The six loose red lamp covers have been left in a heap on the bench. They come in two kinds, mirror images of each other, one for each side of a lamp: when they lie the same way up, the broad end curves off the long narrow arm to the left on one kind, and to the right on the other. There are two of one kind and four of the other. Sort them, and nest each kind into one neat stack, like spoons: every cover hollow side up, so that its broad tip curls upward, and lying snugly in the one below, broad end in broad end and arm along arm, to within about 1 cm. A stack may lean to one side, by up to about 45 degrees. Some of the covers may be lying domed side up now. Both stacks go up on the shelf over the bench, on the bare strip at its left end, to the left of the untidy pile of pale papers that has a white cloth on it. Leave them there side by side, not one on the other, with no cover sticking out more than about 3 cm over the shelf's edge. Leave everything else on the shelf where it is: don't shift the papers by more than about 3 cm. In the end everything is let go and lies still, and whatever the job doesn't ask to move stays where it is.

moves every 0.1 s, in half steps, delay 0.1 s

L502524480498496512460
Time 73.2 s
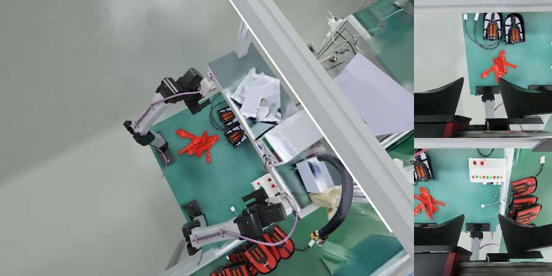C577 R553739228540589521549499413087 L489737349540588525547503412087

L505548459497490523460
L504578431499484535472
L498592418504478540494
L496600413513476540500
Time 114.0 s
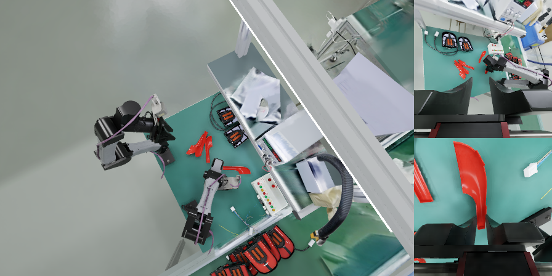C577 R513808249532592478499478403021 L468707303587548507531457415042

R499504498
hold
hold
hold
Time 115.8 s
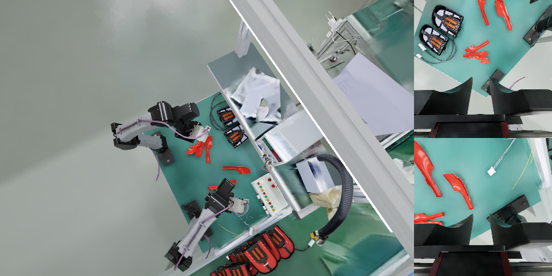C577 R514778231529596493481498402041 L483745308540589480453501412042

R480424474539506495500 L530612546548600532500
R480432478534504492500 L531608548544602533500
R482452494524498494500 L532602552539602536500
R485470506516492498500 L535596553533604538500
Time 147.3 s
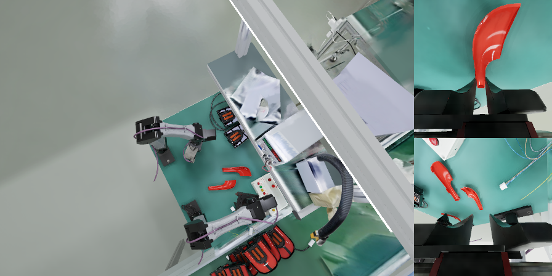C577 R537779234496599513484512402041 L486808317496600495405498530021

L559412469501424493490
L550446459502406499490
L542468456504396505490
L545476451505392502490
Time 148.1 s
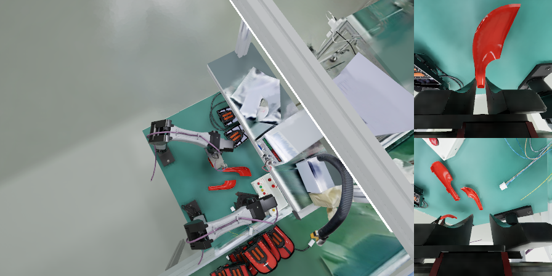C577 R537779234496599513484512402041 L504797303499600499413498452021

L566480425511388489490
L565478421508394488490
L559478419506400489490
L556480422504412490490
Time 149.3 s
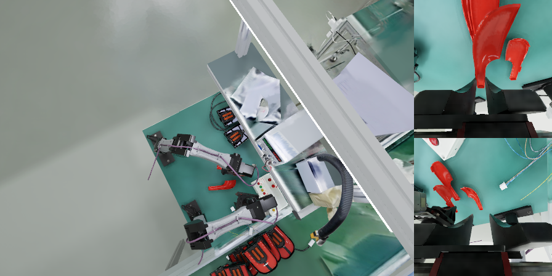C577 R537779234496599513484512402041 L525800275502600503489504401021

L512480504504496494490
L508486503504498494490
L505490502
L503492501
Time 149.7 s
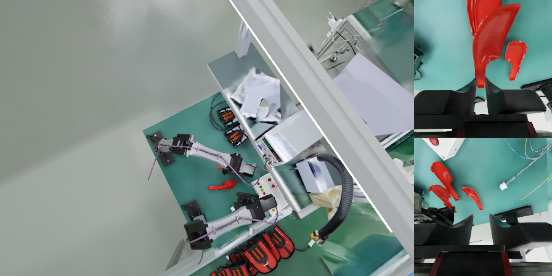C577 R537779234496599513484512402041 L527798275504600505491505401021

L502492499
L502494499
L500496500
L500496500
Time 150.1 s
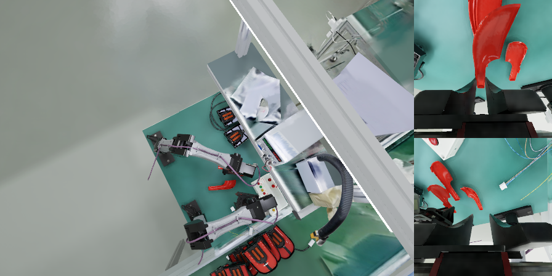C577 R537779234496599513484512402041 L527798275505600506491506401021

L500496500
L500496500
L500496500
L500496500
L500496500
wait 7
L517506493501498502490
L532514489501494502490
L546530485502494504490
L538558488505492511490
L525572492505492513490
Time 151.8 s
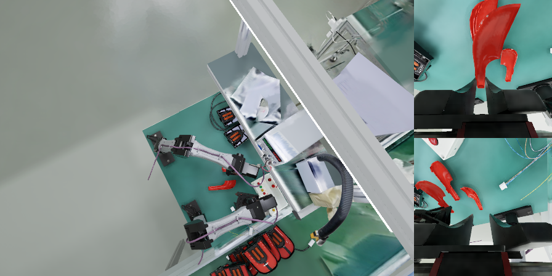C577 R537779234496599513484512402041 L533795273508600505492505400021

L521570493504492509490
L514560496503494507490
L512556497504496505490
L508548499503496503490
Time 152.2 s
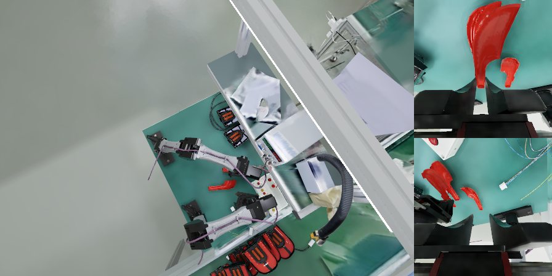C577 R537779234496599513484512402041 L535801272504600506493506400021

L504542500504496505490
L499540503503496507490
L497540503503496507490
L497540503503496507490
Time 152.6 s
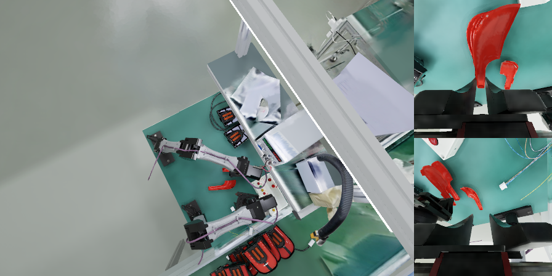C577 R537779234496599513484512402041 L536802272506600506494506400021

L497540503503496507490
L495536504503498507490
L495526504502498506490
L495514504
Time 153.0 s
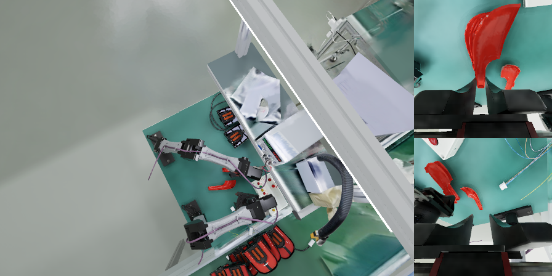C577 R537779234496599513484512402041 L536805272503600506494507400021

L497506503
L498504501
hold
hold
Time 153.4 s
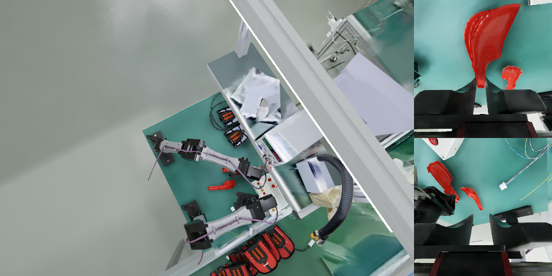C577 R537779234496599513484512402041 L536806272503600507495507400021

L497506503502502504490
L495510504504502505490
L497510503504502505490
hold
L500496500
L502494499
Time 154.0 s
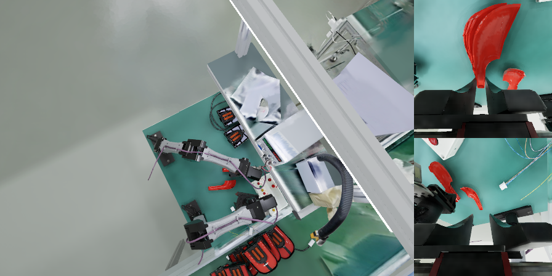C577 R537779234496599513484512402041 L536808273501600508495508400021

L502494499
L504496498
L504496498
L504496498
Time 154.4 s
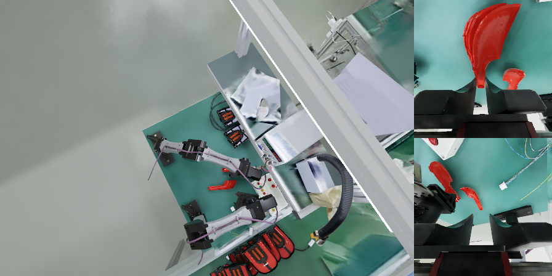C577 R537779234496599513484512402041 L536808273501600508495509400021

L504496498
L502496499
L501496497
L501496497
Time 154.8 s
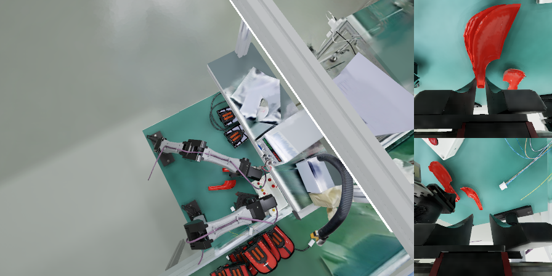C577 R537779234496599513484512402041 L536808273501600509495509401021

L501496497
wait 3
R497472488498490484500 L500498500498500501540
R497444477498482468500 L500498500498500501540
R488406462495468446500 L499478498499500498532
R486382452491458432500 L499458498
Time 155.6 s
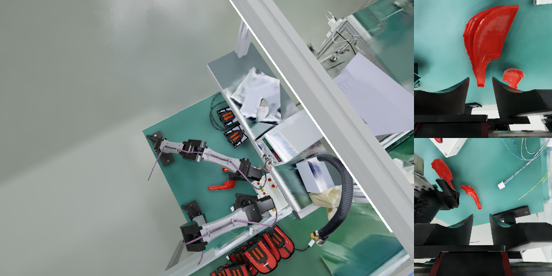C577 R535774232504599513489514401041 L536808273501600509494509401059

R487366447485452424500 L505434481502502480500
R489358448481450419500 L514416462505504459500
R490368450479456424500 L502422438506502437500
R491380452478460431500 L491430428506498422500
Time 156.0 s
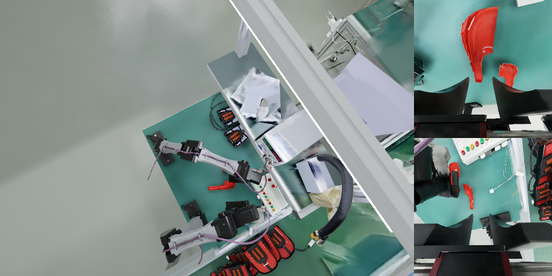C577 R530754224540591514516509402041 L537802268511599510492511401060

R493396457476468443500 L466448434502486421500
R494408464477472449500 L451466445499478425500
R494422470480478456500 L438480465493472431500
R495432472482484462500 L432482477492470434500
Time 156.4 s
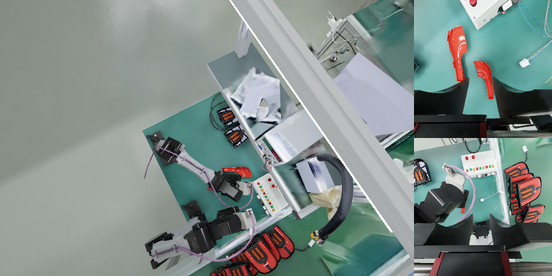C577 R527738217564575516532493405041 L533795251554584506495510401060

R499450481487490475500 L436486497491470441500
R504470490492494486500 L442488507491472447500
R507482497495496493500 L453498522491476458500
R508486499496498495500 L461502527492478466500
